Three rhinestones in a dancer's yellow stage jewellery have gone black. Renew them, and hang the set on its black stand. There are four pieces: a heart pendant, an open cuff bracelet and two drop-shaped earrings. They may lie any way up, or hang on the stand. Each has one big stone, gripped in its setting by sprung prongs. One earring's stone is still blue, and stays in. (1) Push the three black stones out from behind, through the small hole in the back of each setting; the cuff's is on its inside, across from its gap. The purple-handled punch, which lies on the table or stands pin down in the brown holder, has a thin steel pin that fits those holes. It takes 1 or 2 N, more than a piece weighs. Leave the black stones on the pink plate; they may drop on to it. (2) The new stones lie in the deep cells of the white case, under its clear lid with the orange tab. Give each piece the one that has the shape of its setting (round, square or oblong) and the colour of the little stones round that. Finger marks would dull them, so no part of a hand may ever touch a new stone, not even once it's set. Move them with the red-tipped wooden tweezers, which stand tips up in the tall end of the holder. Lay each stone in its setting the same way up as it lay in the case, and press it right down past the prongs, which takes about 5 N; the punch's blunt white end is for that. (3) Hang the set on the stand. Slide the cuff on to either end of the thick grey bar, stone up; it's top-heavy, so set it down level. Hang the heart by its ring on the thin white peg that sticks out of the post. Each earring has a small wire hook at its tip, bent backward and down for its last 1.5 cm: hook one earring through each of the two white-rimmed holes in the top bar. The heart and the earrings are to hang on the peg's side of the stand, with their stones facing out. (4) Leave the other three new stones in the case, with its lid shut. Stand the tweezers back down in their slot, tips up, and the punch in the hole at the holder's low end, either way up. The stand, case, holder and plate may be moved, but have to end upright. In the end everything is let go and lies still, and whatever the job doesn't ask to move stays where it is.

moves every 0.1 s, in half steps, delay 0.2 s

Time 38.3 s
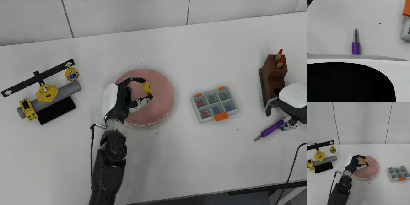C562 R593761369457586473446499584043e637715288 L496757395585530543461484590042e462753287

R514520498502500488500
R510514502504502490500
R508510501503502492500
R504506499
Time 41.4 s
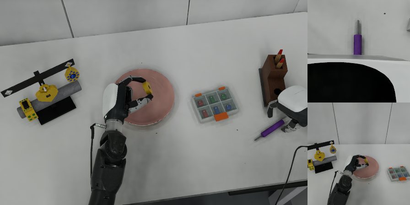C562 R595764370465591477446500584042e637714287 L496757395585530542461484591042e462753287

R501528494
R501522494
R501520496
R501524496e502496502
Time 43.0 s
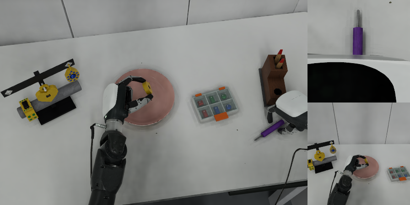C562 R596772370465591478446499584027e637715288 L496757395585530542461484591042e462753287

R501510496
R503508496
R503508496
R503508496
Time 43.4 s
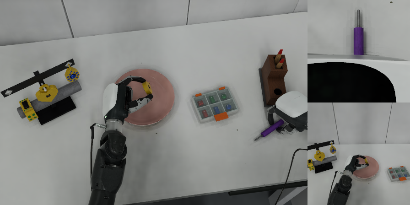C562 R596772369465591478446499584015e637715288 L496757395585530542461484591042e462753287

R503508496498502500487
R503506496498502500487
R501508496498500500490
R501506496498500500490
R501506496498502500490
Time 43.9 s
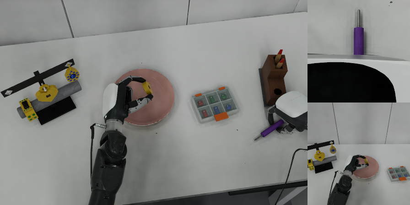C562 R596772369465591478446499584015e637715288 L496757395585530542461484591042e462753287

R503506496
R503506496
R503506496
R503508496
R501506496
R501506496
R501506496
R503506496
R503506496
R503508496
R501506496
R501506496
R503506496
R503506496
R501506496
R501506496
R503506496
R503506496
R501506496
R501506496
R503506496
R502506498
R501506496
R501506496
R501506496
R502482498
R503456496
R471444516514500500490
R443440540532502503490
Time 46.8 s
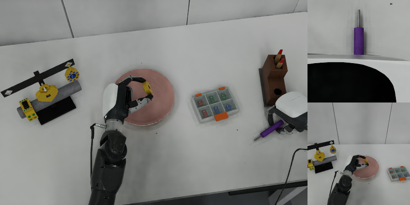C562 R595770368464590476446501584014e637715288 L496757395585530542461484591042e462753287

R425450541535500508490
R426462533531500509490
R443472527523500508490
R444474532523500508490
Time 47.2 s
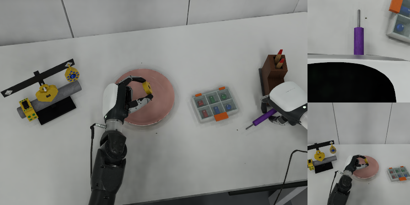C562 R585760376462593497448482583014e635717288 L496757395585530542461484591042e462753287

R443474538527502506490
R446474532525500508490
R444478532525500508490
R443480540527500508490
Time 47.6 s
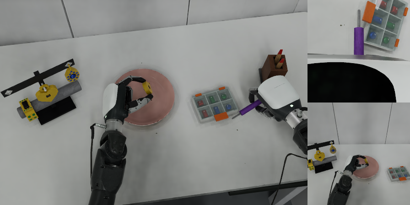C562 R575755382459590512449466579014e630724290 L496757395585530542461484591042e462753287

R446484532521500507490
R448488534523500508490e445554514
R443486542527500508490e435562514
R446492532521500509490
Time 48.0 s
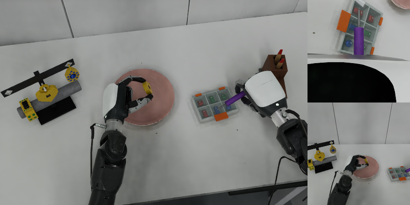C562 R566752389457585529450451571014e623732294 L496757395585530542461484591042e462753287

R445494530521500507490
R440490535527500506490
R444492534523502506490
R439496529521502505490e427538517
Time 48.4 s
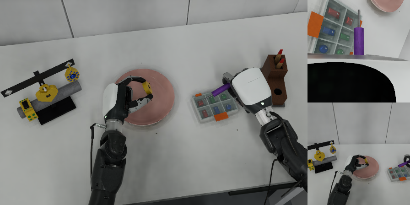C562 R555750396452577543452436560014e611741296 L496757395585530542461484591042e462753287

R435494530524502504490e416538517
R433492528521500505490
R429492525522500503490
R430490523522502501490
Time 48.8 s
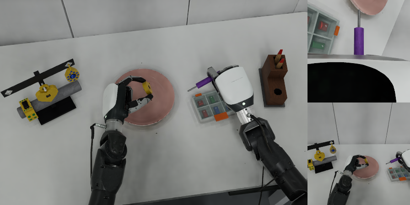C562 R543749401452568555454427550014e598747300 L496757395585530542461484591042e462753287

R432494520520502501490e419518516
R453496513512500502490e436516506
R465498507505500505490
R469498505508502501490
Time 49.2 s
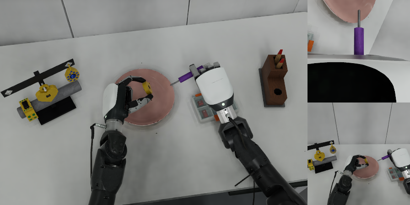C562 R531748404452560564454420540014e585750303 L496757395585530542461484591042e462753287

R469498503508502501490
R471498502
R481498503504500501490e464508494
R486498502e467510491
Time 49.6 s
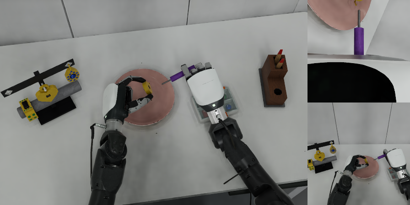C562 R526748405452557567455419537014e578751304 L496757395585530542461484591042e462753287

R488504498
R486508496
R487508494
R487508494
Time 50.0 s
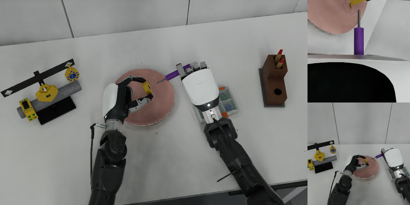C562 R523747405452555568455418535014e574752303 L496757395585530542461484591042e462753287

R491506494e478508488
R496504497e481508489
hold
hold
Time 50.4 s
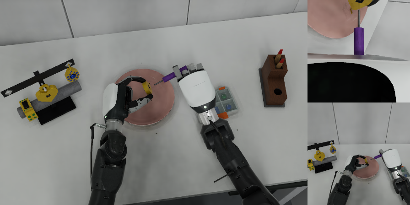C562 R521748404452555568455418535014e572753302 L496757395585530542461484591042e462753287

hold
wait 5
R492500499
R486502500498498498490
R484504499
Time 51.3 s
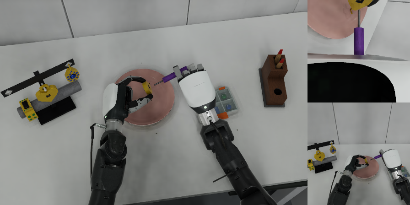C562 R521748404452555568455418535014e570753302 L496757395585530542461484591042e462753287

R486504500
R486506498
R486504498
R488504498e479504495
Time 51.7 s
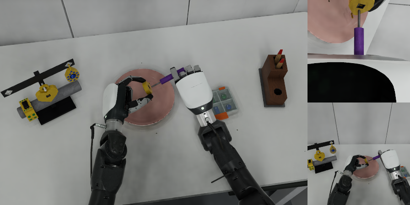C562 R519750403452556567454419535014e569753302 L496757395585530542461484591042e462753287

R488502498e477504492
R488502496
R490504496
R488506496
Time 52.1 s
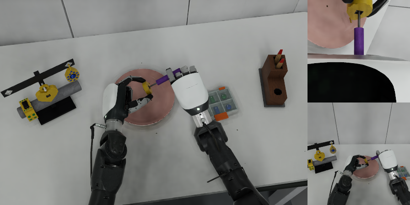C562 R516750403452556567454419535014e566754301 L495757396585530543460484590042e462753287

R486506496
R492502497
hold
hold
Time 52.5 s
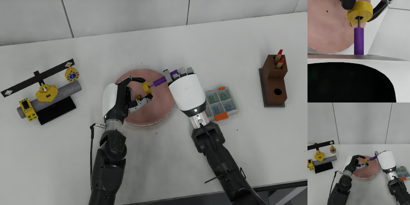C562 R514751402451557567454419535014e564754301 L495757396585530543460484590042e462753287

hold
hold
hold
hold
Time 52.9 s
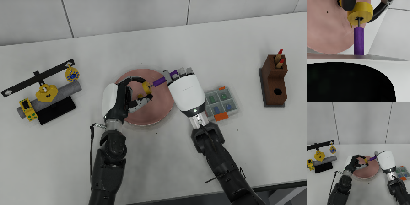C562 R514751402452556567454419535014e564754300 L495757396585530543460484590042e462753287

R517494507
R534486513
R546480517500498500490
R550478520
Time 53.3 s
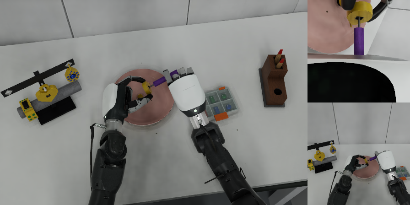C562 R516750403452556567454419535014e566754301 L495757396585530543460484590042e462753287

R548478520
R544472519502498502490
R526480512 L501490494503504509490
R511488506 L502480488505506519490
